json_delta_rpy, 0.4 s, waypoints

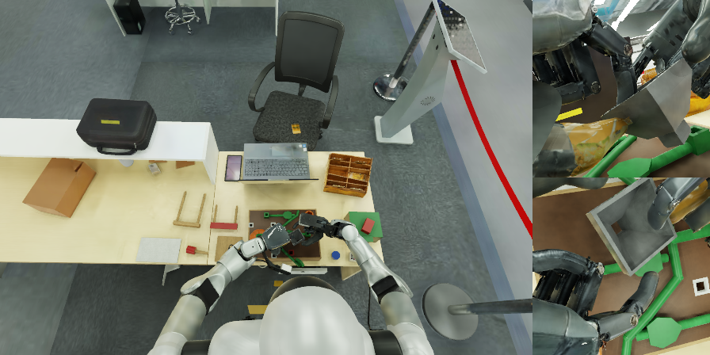R 393 -95 150, -45 73 -52, 89 31 -32, 73, tips 23 93 133, 19 173 136, 2 107 74, -20 110 78, -39 109 74. L 386 -60 125, 33 -48 -81, -45 67 -58, 3, tips 56 -120 108, 54 -131 125, 28 -105 68, 7 -114 72, -12 -119 68. Camera 79 48 1291, 46 -1 -89, -4 -100 -1

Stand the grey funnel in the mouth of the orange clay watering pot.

{"right": {"position": {"x": -5.5, "y": 9.8, "z": -7.0}, "rotation": {"roll": 0.0, "pitch": 0.3, "yaw": 0.2}, "grip": 0.84, "thumb": {"thumb_x": 0.1, "thumb_y": 0.6, "thumb_z": -0.2}, "index": {"index_x": 0.0, "index_y": -0.1, "index_z": 0.0}, "middle": {"middle_x": 0.0, "middle_y": 0.0, "middle_z": -0.1}}, "left": {"position": {"x": -0.1, "y": -0.2, "z": -0.1}, "rotation": {"roll": 0.1, "pitch": 0.0, "yaw": 0.0}, "grip": 0.00, "thumb": {"thumb_x": 0.0, "thumb_y": 0.3, "thumb_z": 0.3}}}
